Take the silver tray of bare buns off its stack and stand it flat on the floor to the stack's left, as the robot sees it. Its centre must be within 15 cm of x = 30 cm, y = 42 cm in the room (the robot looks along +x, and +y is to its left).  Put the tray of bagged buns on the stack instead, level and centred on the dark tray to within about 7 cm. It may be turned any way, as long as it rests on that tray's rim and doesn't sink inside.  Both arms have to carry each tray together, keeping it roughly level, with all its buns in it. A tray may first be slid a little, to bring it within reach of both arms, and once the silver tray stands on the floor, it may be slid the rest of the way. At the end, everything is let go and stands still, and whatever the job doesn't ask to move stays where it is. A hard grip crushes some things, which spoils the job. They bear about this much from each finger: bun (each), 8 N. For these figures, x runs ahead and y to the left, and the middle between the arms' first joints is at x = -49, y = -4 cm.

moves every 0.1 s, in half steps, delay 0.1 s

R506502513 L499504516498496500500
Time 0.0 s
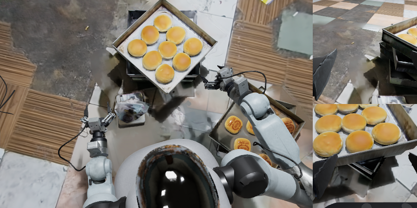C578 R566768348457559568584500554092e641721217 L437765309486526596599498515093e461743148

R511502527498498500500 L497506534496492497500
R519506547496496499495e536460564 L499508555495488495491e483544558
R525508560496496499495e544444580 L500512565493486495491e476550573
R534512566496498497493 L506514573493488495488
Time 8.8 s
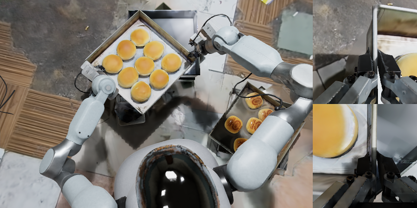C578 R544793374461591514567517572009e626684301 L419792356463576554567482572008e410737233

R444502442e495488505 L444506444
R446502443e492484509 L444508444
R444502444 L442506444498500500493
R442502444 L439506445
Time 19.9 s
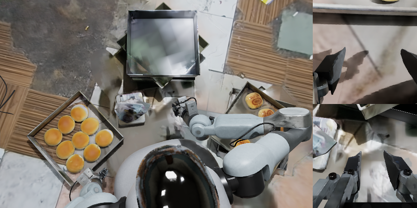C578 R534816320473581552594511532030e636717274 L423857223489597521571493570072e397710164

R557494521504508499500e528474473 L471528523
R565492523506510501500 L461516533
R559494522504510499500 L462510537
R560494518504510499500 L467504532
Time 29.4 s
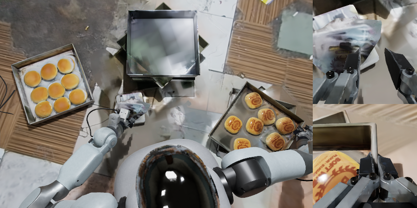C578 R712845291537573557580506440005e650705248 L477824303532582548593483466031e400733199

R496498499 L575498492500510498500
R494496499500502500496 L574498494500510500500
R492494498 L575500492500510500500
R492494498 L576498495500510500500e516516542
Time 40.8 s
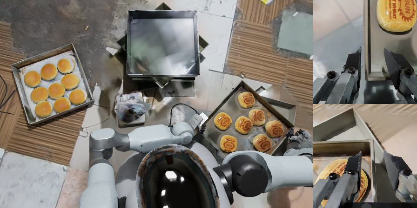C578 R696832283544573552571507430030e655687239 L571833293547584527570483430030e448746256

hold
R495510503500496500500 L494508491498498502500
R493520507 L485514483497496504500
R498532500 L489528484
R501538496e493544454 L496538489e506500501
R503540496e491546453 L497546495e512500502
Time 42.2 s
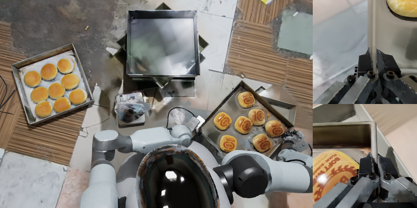C578 R696844284544573552572507431005e652700228 L568845291545585526571483432008e451748255

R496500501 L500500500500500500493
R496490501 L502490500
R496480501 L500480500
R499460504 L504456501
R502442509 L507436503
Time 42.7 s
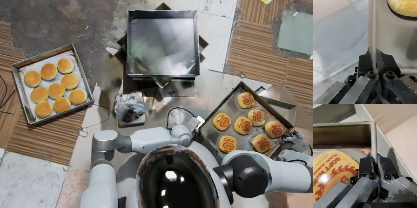C578 R694841282543574552572508431006e653696229 L567843290544586525572483432008e450747255

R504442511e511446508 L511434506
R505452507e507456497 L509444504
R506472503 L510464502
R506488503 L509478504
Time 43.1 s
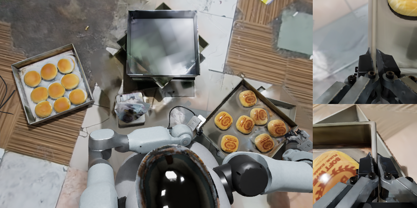C578 R695833283542574552572507431006e654688230 L567835290544586525572483432008e448746256

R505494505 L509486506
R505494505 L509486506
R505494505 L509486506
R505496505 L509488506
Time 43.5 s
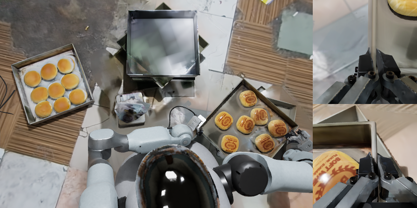C578 R695832283543574553572508431006e655687231 L567834290544586525572483432008e447746256

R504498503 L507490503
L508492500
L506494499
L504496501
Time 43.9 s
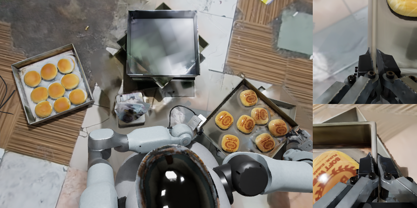C578 R695832284543573553572507431005e655686231 L568834291545586526571483432008e447745257

L504496501
L504498501
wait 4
R495486507 L499484506
R493470515 L495470513
R484446531 L486444528
R475430542e502430521 L479428537e474458540
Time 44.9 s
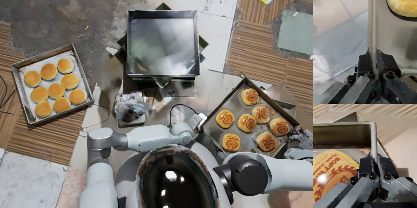C578 R695826286544573552571507430005e655681233 L568827293545585525571482432008e445743259

R467424553e498432487 L471422545e468446549
R463420554 L466422548
R459430553502498502496 L463432546
R456440557e493472442 L461442545502498500493e466442536
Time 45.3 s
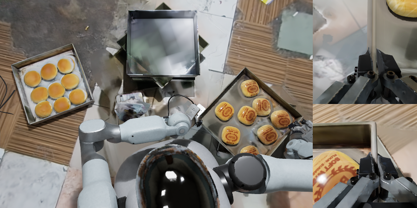C578 R689811296544573552572506431005e655670232 L562812303545585526571482432008e439733266

R457450555502496502496e494492436 L459454541e468434539
R457456555 L459460543502498502493
R452462558502496502496 L455468542
R449466561e496516467 L453472542500496502493e469442522
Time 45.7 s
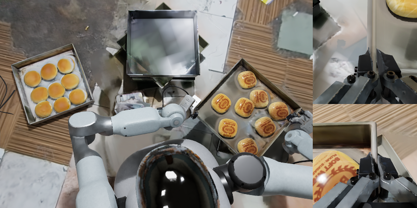C578 R682803306543573553573506432005e654668224 L555803311545585527572483433008e433723272

R447470561502494500496e497528461 L451476541e469434524
R447472563 L451476543502496502493
R445476563 L447482541
R443478564502494502496e502528500 L447486541500496502493e469446510
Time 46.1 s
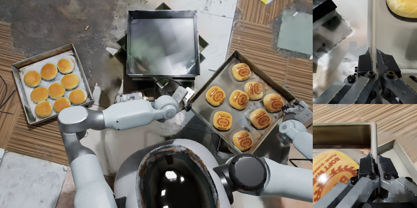C578 R674798316542573554574506434005e654671221 L546798318544585528574483435008e427713275

R443482564502494502497e502534502 L447488543500494500493e473438513
R443482564504494503497 L446490545
R439488561502494502497 L443496542500496502493
R439490561502494502496 L443498542500494502493
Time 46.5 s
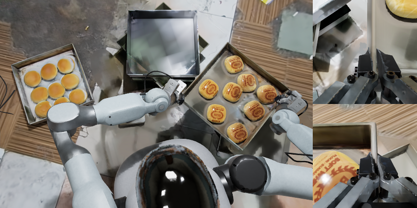C578 R665796327541573555576506435005e654675226 L537796326544585529575482437008e422704276

R436492565502492502496 L441500541500494502493e481454502
R436494565502492502497 L441500541500494502493e482448507
R435494563502494502496 L441502541500494502493
R437496563502494502496 L441504541500494502493
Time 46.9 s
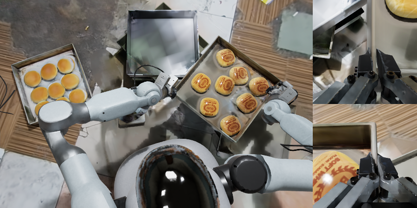C578 R655795338539573556578506438005e655677237 L528795334543585530577483439008e418697275

R437496563502492502496 L443504540
R437496563502492502496 L443502540500494502493e490462500
R437496563502492502496 L441504539498494502493e491458502
R435496563502492500496 L441502539500494502493
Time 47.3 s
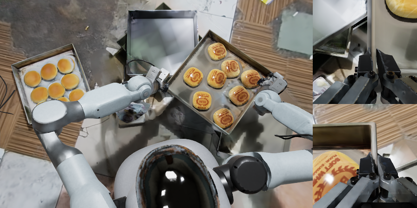C578 R645795349537573557580506440005e654677251 L518795341542585531579483441008e415693274

R435494563502492500496 L441502539500494502493
R435494563500492502496 L443502540500494500493
R437494563502492502496 L445502540500494500493e496472501
R436494565502492500496 L443502542500494500493e499468504
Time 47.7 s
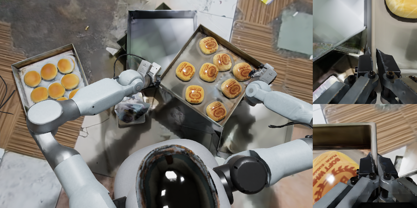C578 R635795360535574558581506442005e650677266 L508795348541585533581483443008e414689274

R437494563502494500496 L443500542500494502493
R437494563502494502496 L443500540498494502493
R435492563502492502496 L443500540498494500493
R434490565502492502496e460488568 L443500542500494500494
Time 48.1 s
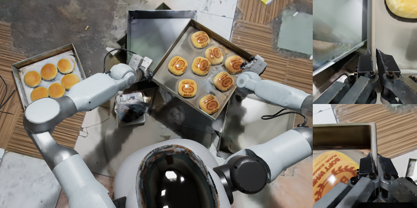C578 R626795370534574558583506444005e644676279 L499795355540585533582483446008e413685274

R434492565502492502496e456490567 L443500542500494500493e503478505
R434492567504492501496 L443498540500494500493e505476507
R436492567504492501496 L445496542500494502493
R436492565502492500496 L445498542500492500493
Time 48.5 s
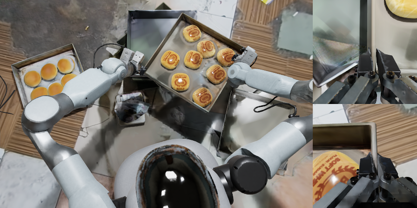C578 R615795381533573560585506447005e636675291 L489796362539585534584483448008e414682275

R437492563502492502496 L445498542500494500493
R433492562502494502496 L443500542500494500493
R433494560502494502496 L443500540500492502493
R435494563502492502496 L443500540500492502493e513490509
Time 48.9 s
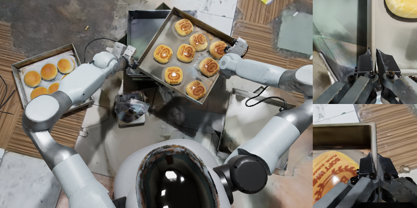C578 R605795392531573560586505449005e627676300 L479795369538585536585483451008e414682275

R435494563502492502496 L446500538e514490511
R432492564504494503496 L443498542500494500494
R432490564504494503496 L442496546500492500494
R433492562502492502496 L445498542500492500493
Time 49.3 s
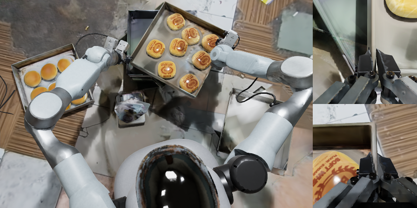C578 R595795403529573562587506452005e618677308 L470795377537586537587483453008e417682277

R433494560502492502496 L445500540500494500494
R431494562502494502496 L443498542500494500494
R431496562502494502496 L443500542500492500494
R433498560502494502496e455528522 L445502540500492500493
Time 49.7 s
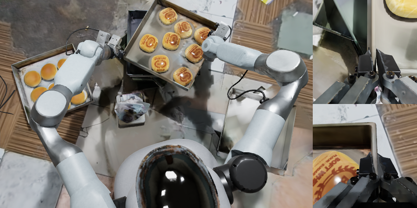C578 R586795414528573562589505455005e609680313 L461796384536586538588483455008e420685279

R454498540502494502497e475522511 L462502525
R459506531 L469510521
R460514529 L471516521
R457514530501496504496 L467518522500496500493
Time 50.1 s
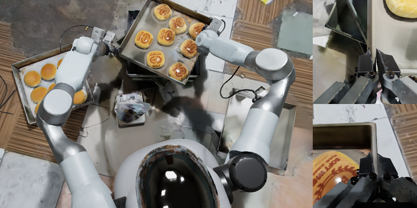C578 R580798420527573563590505456005e603684316 L456798388535586538588483457008e423688280

R464504526501496504497 L474508517
R475508515 L484512511
R478514508 L486516508
R481516504 L489518504
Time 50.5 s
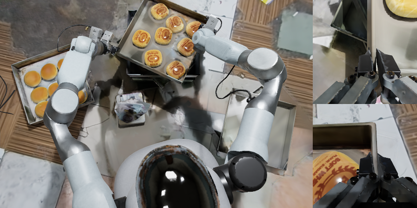C578 R577801423526573563590505457005e599688318 L454801390535586538589483457008e426692281

R480512506 L489512506
R480504506 L489504506
R483504505 L491506504
R483506505 L491508504
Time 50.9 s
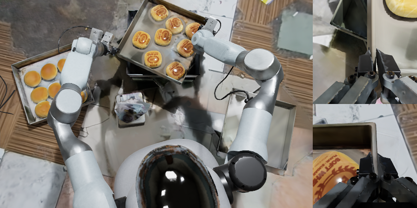C578 R577803423526573563590505457005e597690318 L453804390535586538589483457008e428695282

R483510505 L491512504
R483506505 L491508504
R483502503502498502527 L492504500500496500524
R483500503500498502527 L492502500500496500524
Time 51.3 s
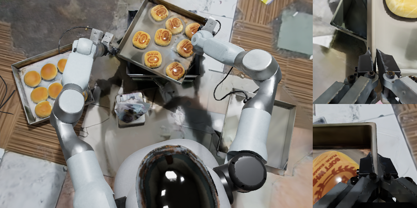C578 R577804424526573564590506457008e596691318 L454805390535585539589483457010e429696282

R484500499500498502522 L490502498500498500520
R496502497498500502508 L478506498499496504507
R501504496 L474508497497496504500
R502502498 L480506496
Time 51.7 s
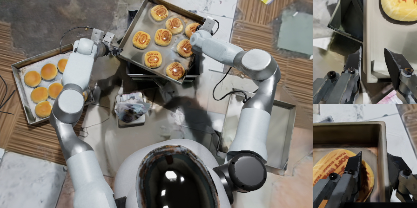C578 R574804424524573564591507458030e596691318 L454805390536585539589482458030e429696282

R504502499 L486502499
L492504498
L496504497
hold
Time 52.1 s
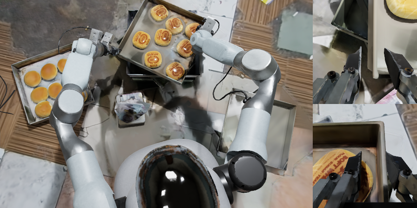C578 R574804424524573564590507458030e596690318 L453805390535585539589483458030e429696282

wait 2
R500488500 L500488500
R500474500 L500474500
R500450500 L500448502
R498438498 L502434502
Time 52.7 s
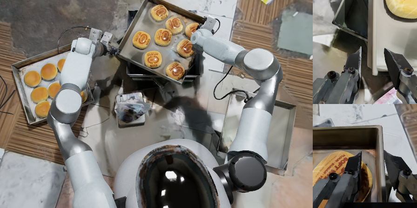C578 R575800424524573563590507457030e599687318 L452801390534586538589483459030e425692281

R505432487502498500516 L507428487502500498515
R511434474500498500516 L511430474500502498515
R519436463500500500531 L515432456498502498531
R518434461500498500523 L517430454500502498524
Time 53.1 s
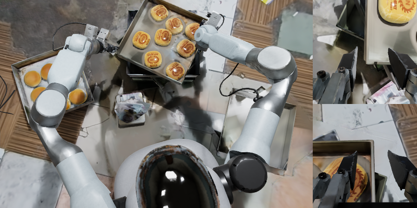C578 R577786420524573564590507457048e607679314 L451788386534586539590483459048e416680276

R519436457500498500534 L516432450500502498535
R519438455500498500524e560472463 L518434450500502498524
R513452464500498500525e547482468 L518446461500502498525e477440473
R507466473500500500515 L514460470500502498515e491446484
